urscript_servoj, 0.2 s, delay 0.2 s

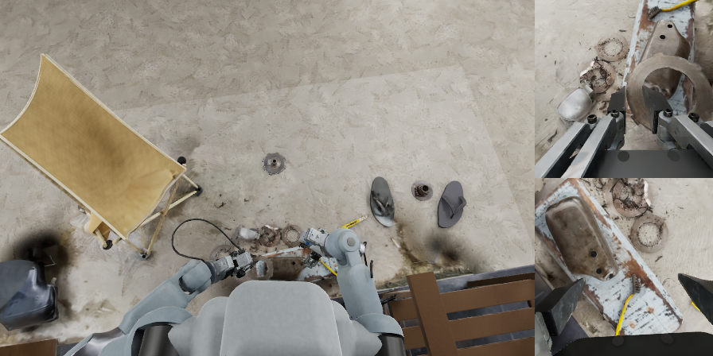R joints -76 72 18 115 -62 -39 -86, 283 -141 183, 9 23 -97, 93 -37 0, 101. L joints 85 -44 2 -113 -4 23 23, 239 56 175, 29 -60 -74, -90 -43 -1, 19. Camera 74 23 1561, 33 0 -94, 3 -100 1
servoj([-1.3248, 1.2552, 0.3183, 2.0017, -1.0896, -0.6869, -1.5071]) # right
rq_move(1) # right
servoj([1.4814, -0.7738, 0.0300, -1.9735, -0.0654, 0.4003, 0.3989]) # left
rq_move(207) # left

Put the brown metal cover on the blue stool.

rq_move(0) # right
servoj([1.3661, -0.9311, 0.1410, -1.8817, 0.0157, 0.4672, 0.3953]) # left
rq_move(255) # left
